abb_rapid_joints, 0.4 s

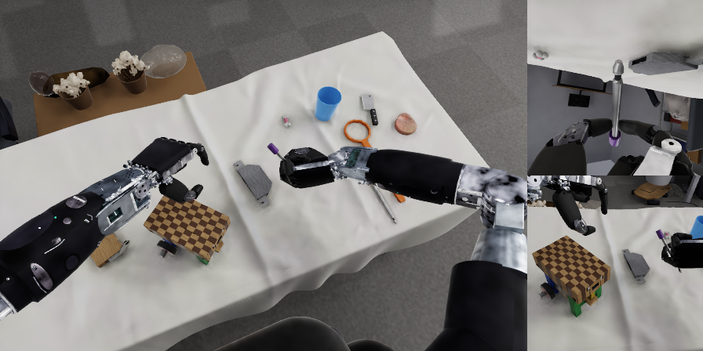R joints -65 -61 78 -82 106 5 -29, 455 -204 87, 81 44 -37, -52 84 -14, 6, tips 27 28 140, 16 56 138, 2 26 75, -14 30 76, -32 34 79. L joints -109 40 -107 -76 39 4 -1, 436 -17 191, 3 -54 -84, 74 -56 39, 37, tips -16 17 142, -5 78 137, 6 33 70, 22 35 69, 39 39 69. Camera 125 -7 764, 41 -18 -89, -39 -92 1
T_ROB_R: MoveAbsJ [-64.6,-60.6,77.6,-82.4,105.9,4.8,-29.1], vmax, fine, tool0;
T_ROB_R: g_MoveTo 5.8;
T_ROB_R: Set_thumb [27.0,27.9,140.0];
T_ROB_R: Set_index [15.8,56.3,138.1];
T_ROB_R: Set_middle [1.8,26.4,74.6];
T_ROB_R: Set_ring [-14.4,29.7,76.1];
T_ROB_R: Set_little [-31.7,33.5,78.7];
T_ROB_L: MoveAbsJ [-109.4,40.0,-107.2,-75.9,39.0,4.4,-0.8], vmax, fine, tool0;
T_ROB_L: g_MoveTo 37.5;
T_ROB_L: Set_thumb [-15.5,16.7,141.7];
T_ROB_L: Set_index [-5.5,77.9,137.1];
T_ROB_L: Set_middle [5.7,33.0,69.5];
T_ROB_L: Set_ring [22.1,34.6,68.6];
T_ROB_L: Set_little [38.7,38.8,69.5];

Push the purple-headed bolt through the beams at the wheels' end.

T_ROB_R: MoveAbsJ [-67.6,-55.2,82.8,-79.8,124.8,28.6,-30.8], vmax, fine, tool0;
T_ROB_R: g_MoveTo 0.0;
T_ROB_R: Set_thumb [27.0,27.7,140.1];
T_ROB_R: Set_index [15.8,56.4,138.1];
T_ROB_L: MoveAbsJ [-109.6,36.8,-104.7,-81.3,37.1,18.1,10.0], vmax, fine, tool0;
T_ROB_L: g_MoveTo 28.8;
T_ROB_L: Set_thumb [-15.5,19.5,141.2];
T_ROB_L: Set_index [-5.3,75.4,136.7];
